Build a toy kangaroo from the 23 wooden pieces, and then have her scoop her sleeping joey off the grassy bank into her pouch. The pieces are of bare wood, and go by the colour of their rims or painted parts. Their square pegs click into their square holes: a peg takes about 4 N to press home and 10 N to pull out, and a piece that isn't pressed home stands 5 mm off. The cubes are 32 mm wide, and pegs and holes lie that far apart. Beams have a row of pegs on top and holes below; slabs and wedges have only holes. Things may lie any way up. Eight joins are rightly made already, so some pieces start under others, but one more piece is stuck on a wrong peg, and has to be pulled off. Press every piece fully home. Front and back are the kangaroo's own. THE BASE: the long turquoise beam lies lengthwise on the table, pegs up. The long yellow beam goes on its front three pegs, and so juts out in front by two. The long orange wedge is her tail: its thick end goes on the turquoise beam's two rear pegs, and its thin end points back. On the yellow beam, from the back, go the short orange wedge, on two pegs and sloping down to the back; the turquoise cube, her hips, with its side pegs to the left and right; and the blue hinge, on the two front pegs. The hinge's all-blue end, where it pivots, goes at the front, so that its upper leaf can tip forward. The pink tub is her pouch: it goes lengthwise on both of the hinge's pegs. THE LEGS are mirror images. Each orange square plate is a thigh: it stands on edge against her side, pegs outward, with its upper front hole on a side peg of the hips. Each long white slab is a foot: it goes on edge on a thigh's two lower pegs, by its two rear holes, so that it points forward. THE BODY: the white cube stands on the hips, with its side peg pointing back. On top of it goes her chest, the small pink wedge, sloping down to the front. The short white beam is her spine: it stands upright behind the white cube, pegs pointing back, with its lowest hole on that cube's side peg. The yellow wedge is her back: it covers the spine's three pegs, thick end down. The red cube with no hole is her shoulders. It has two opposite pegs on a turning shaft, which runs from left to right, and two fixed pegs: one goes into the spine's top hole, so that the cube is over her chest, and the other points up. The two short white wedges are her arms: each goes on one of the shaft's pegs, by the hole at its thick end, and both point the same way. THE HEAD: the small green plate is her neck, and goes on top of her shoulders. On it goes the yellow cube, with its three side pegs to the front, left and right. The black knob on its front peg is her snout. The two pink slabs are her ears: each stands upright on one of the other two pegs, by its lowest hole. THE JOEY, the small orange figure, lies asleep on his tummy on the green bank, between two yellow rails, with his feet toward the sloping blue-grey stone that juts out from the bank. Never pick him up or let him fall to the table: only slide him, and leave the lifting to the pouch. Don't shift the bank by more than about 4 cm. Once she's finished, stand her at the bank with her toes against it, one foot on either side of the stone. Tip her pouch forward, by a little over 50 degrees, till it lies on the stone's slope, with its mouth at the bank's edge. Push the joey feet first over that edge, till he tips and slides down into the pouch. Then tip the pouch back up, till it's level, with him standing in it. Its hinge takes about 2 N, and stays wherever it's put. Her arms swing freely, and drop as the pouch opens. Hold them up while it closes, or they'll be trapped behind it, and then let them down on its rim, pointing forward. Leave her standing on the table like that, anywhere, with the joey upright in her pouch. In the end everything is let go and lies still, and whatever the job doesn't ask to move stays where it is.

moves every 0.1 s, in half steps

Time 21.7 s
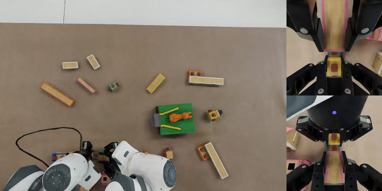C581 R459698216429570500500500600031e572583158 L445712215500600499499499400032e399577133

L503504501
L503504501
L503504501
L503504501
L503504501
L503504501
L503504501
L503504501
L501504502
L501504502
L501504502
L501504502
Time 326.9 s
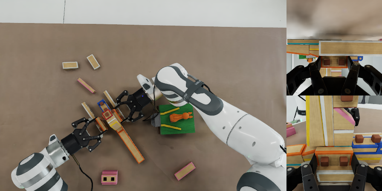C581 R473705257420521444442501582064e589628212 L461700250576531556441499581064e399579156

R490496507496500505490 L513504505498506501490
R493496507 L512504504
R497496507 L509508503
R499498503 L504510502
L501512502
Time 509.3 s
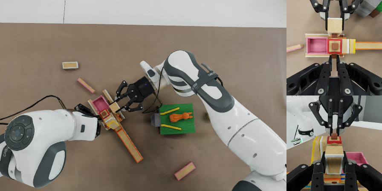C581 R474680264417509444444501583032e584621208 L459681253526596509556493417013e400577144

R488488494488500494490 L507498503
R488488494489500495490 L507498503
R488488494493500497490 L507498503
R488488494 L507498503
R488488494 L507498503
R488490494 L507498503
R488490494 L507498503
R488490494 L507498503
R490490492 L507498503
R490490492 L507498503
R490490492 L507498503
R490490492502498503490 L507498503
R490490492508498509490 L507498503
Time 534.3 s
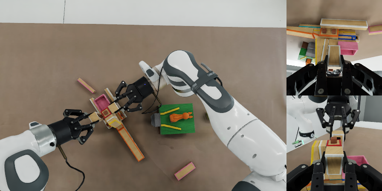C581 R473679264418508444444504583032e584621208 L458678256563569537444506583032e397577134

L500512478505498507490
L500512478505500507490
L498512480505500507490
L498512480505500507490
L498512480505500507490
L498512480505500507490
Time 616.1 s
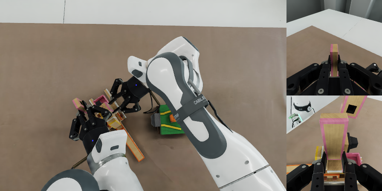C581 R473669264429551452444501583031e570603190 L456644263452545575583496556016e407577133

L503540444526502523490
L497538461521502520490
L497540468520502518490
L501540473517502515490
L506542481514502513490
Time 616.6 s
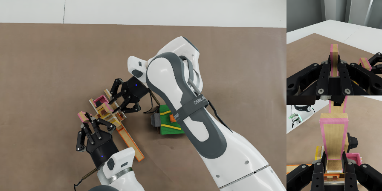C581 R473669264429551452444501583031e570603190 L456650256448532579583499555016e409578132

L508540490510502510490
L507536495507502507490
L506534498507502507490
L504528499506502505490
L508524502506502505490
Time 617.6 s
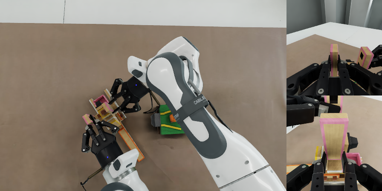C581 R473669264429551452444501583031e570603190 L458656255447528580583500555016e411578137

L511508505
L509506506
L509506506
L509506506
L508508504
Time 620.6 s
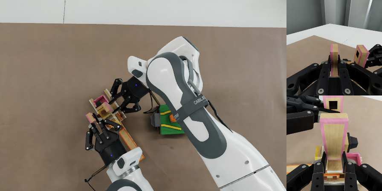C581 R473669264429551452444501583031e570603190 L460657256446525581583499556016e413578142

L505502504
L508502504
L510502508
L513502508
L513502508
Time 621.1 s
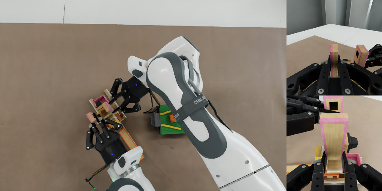C581 R473669264429551452444501583031e570603190 L460657257446525580583500556016e413578143

L512500506
L509498506
L505498504
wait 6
R494500495 L508498504
R489500491 L513496505501500497490
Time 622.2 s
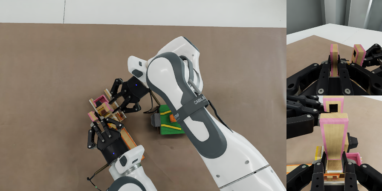C581 R473669264429551452444501583031e570603190 L461657257446526580583499556016e413578144

R481500486498498501490 L521496510502502496490
R474498479 L528494512501502494490
R468498476498496501490 L531494513503504493490
R465498473 L534494513503504493490
R465498473 L534492513499506496490
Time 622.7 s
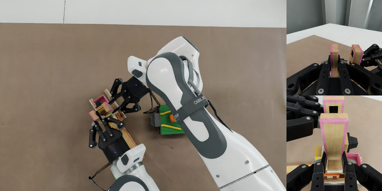C581 R473669264429551452444501583031e570603190 L462657258446526580582499557017e414579146

R465498473 L535492515497506499490
R465498473 L534492513499502496490
R463498472 L532494512501500494490
R463498472 L532494512503502491490
R463498472 L530494511505504487490
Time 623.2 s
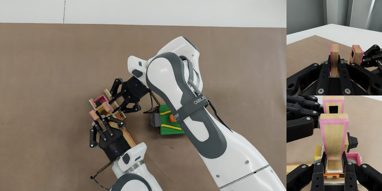C581 R473669264429552452444501583031e570603190 L462657258444525579581499558017e414579148

R463498472 L531494510505512487490
R463498472 L531494510504516488490
R463498472 L532494512500518493490
R462498470 L532494512498520497490
R462498470 L532494512496516501490
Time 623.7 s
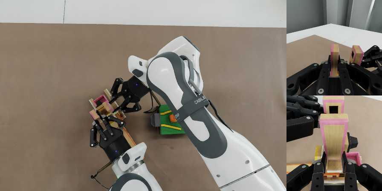C581 R474669264429552452444501583031e570603190 L462657259444525579581498558017e414579148

R461498469498494501490 L531494510494510502490
R467498474 L523496506496508501490
R474498479498496501490 L517498503497508499490
R479498483 L513498501497506499490
R479498483 L513498501497506499490
R484498487 L509500499497506499490
R489498491498498501490 L502500496
R494498495 L498502494498504501490
R498498497 L494502492
R498498497 L494502492
R498498497 L494502492
R498498497 L494502492
R498498497 L494502492
R498498497 L494502492
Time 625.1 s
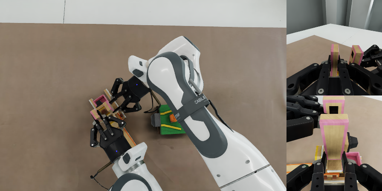C581 R474669264429552452444500583031e570603190 L463657259445525579582499557017e414579148

R498498497 L493502493
R496498498 L493502493
L493502493
L495502493
L497502495
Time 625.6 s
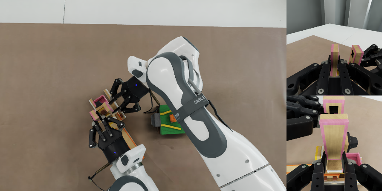C581 R473669264429551451444501583031e570604190 L462657258446525581583499556017e414579145

L498502497
L498502497
hold
hold
hold
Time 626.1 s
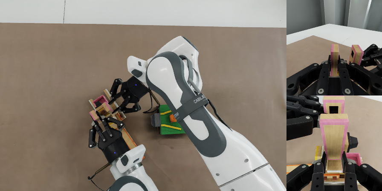C581 R473669264429551451443501582031e570604191 L462657258446525581583500555017e413579145

hold
hold
hold
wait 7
R505500504 L492502496
R507500507 L488502494499498503490
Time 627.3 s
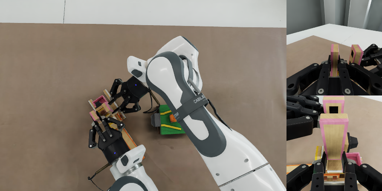C581 R473669263429551451443501582031e570604191 L462657258446525581583500555017e413579145

R511500509502502499490 L488502494
R514500513 L488502494
R514500513 L487502495
R514500513 L487502495
R514500513 L487502495
R514500513 L487502495
R514500513 L487502495
R514500513 L487502495
R514500513 L487502495
R514500513 L487502495
R510510510 L492494498
R503520508500500500490 L497488502500500500490
R503520508500500500516 L497488502500500500516
R504520509500500500516 L497488502500500500516
R504520509500500500516 L497488502500500500516
R505520507500500500511 L498486504502500499508
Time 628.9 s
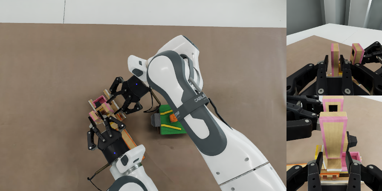C581 R474669264429551450443501582047e570605191 L461658257446526580583502556032e413579145

R499520503 L501482504
R496520501 L501482504
R496518501 L502482503
R496514501 L502486503
R496508501 L502490503
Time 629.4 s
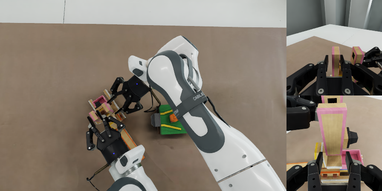C581 R474671264430550450443502582047e570606192 L461656257446525580583500556032e413578144

L502498503
L503502505
R503492505 L508504497
R509486506 L512504489
R524472513 L524500471
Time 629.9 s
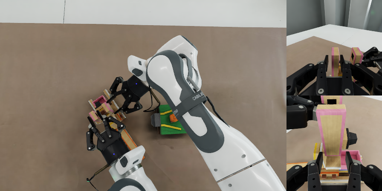C581 R474671265430550450443501582047e570606192 L462655257446525581583500555032e413578143

R540460519503502498500 L534496454
R559442515504500492500 L540488448497500499500
R575430506505500487500 L540482448496498498500
R570430495505500487500 L533480460
R573426483506502481500 L525484476490498492505
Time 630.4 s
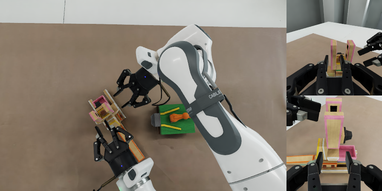C581 R482662270431555453442497582047e573603191 L468655249448529580584500554032e413578140

R577428474507502478500 L520490486483496490505
R578434468507502475500 L515494494481498486505
R586442462509504472500 L514498503476498483500
R595450458513504469500 L510506508472500481500
R588460456511504470500 L507508510473500482500
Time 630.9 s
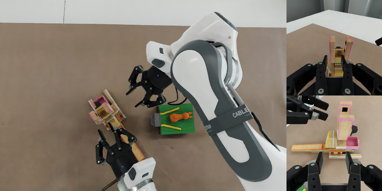C581 R495652269440569459441498581047e577595185 L471655247451545575583499555037e412578137

R593468452513506469500 L505510511472498481505
R599476453514506468500 L504512509469498480505
R590484457514506471500 L506512508472498481505
R592492458515508473500 L504512509472500481500
R597502457517508471500 L504514509469498480500
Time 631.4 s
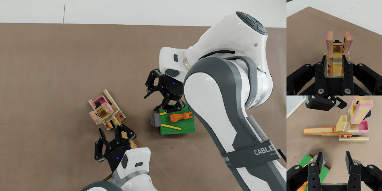C581 R510648266454583467441499581047e582587175 L472657248459565564583498555042e410578136

R591506459515508475500 L503514508471498483500
R591516456513506476500 L503518508467498481500
R591522456512506479500 L506524508466498480500
R575522460510506483500 L503522508471500483500
R560520461506506488500 L502530510469498480505
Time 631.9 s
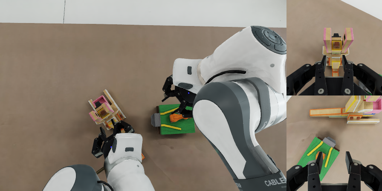C581 R524651264466591475441500581047e587582167 L473658248469581550583498556042e408577137

R550518463506506491500 L505540507464498479505
R539512468504506492500 L506550508460498477505
R528508471502504496500 L505554511461498479500
R519502472 L507552514469498483500
R516500477 L509552516475498488500
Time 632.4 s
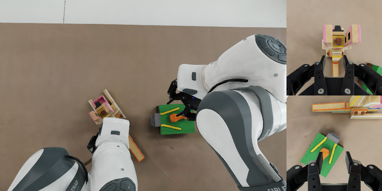C581 R528653262468592477442500581047e589580163 L473663248482592533583496556047e407577138

R514500478 L511552516478498493500
R514498478 L513550515479500495500
R514500478 L511548516481500494500
R511500480 L509542516485498496500
R505502487 L506542515486498497500
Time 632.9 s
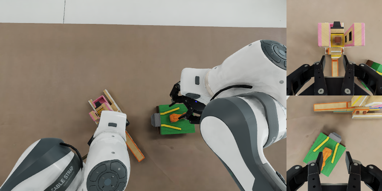C581 R530652260468592478442500582047e591579161 L473666248486595527583496556047e407577141

R501504494 L506542515487498499500
R498504501 L507538514488498501500
R499504506 L506534513490498500500
R497502507 L506532513491498501500
R497500507 L506528513491498501500
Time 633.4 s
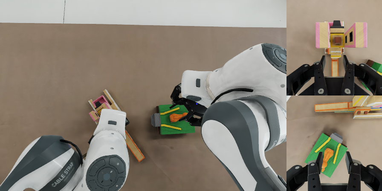C581 R530652258468592478443500582047e591579160 L474668248487596526583496556047e407577143

R497500507 L504528512491498501500
R497500507 L504528512491498501500
R497500507 L505528511491498501500
R497500507 L506522508493500500500
R497500507 L506514501
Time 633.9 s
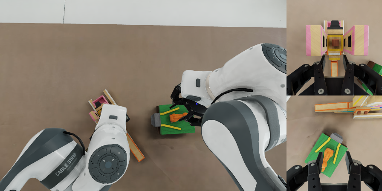C581 R530652259468592478443500582047e591579160 L474671250487597522582498557047e408578147

R497500507 L503504498
R497502507 L498496494
R499502506 L495492493
R499502503 L494492495
L494494495
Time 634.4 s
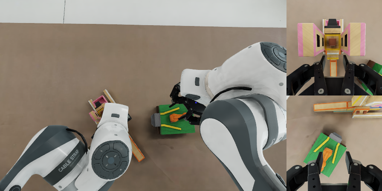C581 R530652260469592478443500582047e591579160 L475672251487597521583498556047e409578148

L494496495
L494496495
L494496495
R502498496 L494496495
R502500496 L494496495
R502500496 L495498496
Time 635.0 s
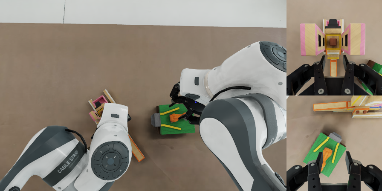C581 R530653260469592478443500582047e591579161 L475671250487597521583498556047e409578148

R502500496 L495500496
L495504496
L496504498
L496504498
hold
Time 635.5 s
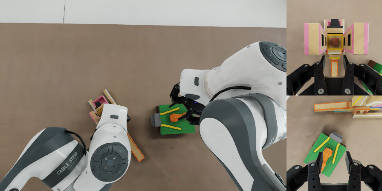C581 R530653259469592478443500582047e591579161 L474671250487597521582499557047e409578147

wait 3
L502500503
L502500503
L504506502
L506512501500498500500
L504522499
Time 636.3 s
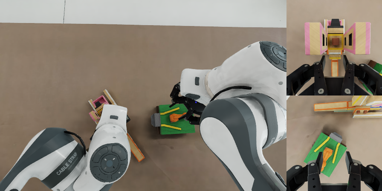C581 R530653260469592478443500582047e591579161 L474672249487597521583499556047e409578147

L506528501
L505534504
L504536509
L504536512
L503534515
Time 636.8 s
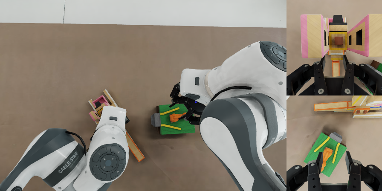C581 R530653260469592478443500582047e591579161 L473676249487597521583499556047e408578147

L506530515
L507530517
L506532520
L506530520
L505528521
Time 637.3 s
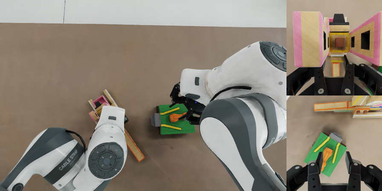C581 R530653259469592478443500582047e591579161 L473678249488597521583498556047e409578147

L505526521
L505522521
L505520518
L505518518
L505518518
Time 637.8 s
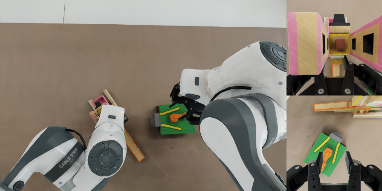C581 R530653259469592478443500582047e591579161 L472679250488597521582498557047e409578148

L507518517
L505516518
L507510514
L508502512
L508494509
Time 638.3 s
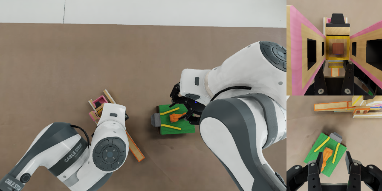C581 R530653259469592478443500582047e591579161 L472682252487597521582499557047e409579151

L508490504
L504492499
L501496494
L498498494
L497500492
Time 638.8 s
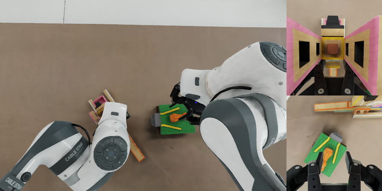C581 R530653259469592478443501582047e591579160 L473681252487597522582498557047e410579152

L497500495
L497500495
hold
hold
L497498499500500500460
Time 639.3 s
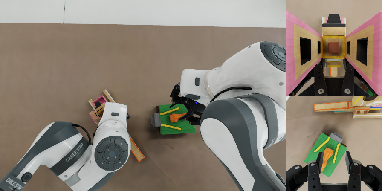C581 R530653259469592478443500582047e591579160 L473681252486597521582499557047e410579152

L497498499500500500460
L498498501500500500460
L498498501500500500468
L500498500502500499468
L500498500502500499468
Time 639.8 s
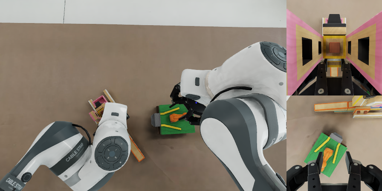C581 R530652259469592478443500582047e591579160 L473681252486597521582499557032e410579152

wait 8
R507494500502500499500 L498490501
R513488498 L500482500
R536478492505500494500 L500466500500504500490
R557472485506500488500 L500450500500510500490
R579476477509500484500 L500436500500522500490
R589480470510500483500 L499426498500532500490
